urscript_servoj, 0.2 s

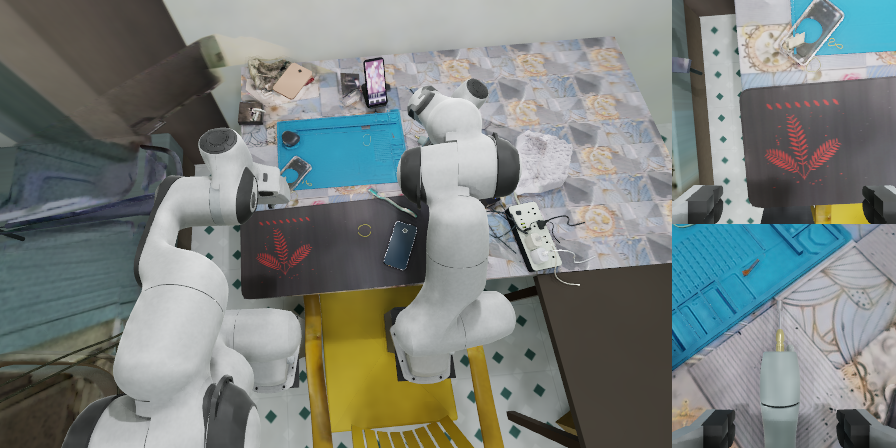R joints 9 41 -22 -105 42 142 -49, 639 -351 64, 12 16 -98, 80 -61 0, 57. L joints -1 -37 -1 -159 0 120 45, 323 222 288, -5 1 -100, -3 -100 -1, 78. Camera -25 14 1106, 33 0 -95, -6 -100 -2
servoj([0.1553, 0.7107, -0.3868, -1.8326, 0.7253, 2.4782, -0.8541]) # right
rq_move(70) # right
servoj([-0.0166, -0.6507, -0.0141, -2.7814, 0.0022, 2.0882, 0.7832]) # left
rq_move(1) # left

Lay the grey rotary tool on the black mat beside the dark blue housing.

servoj([0.1435, 0.7250, -0.3693, -1.8368, 0.7484, 2.4978, -0.8754]) # right
rq_move(65) # right
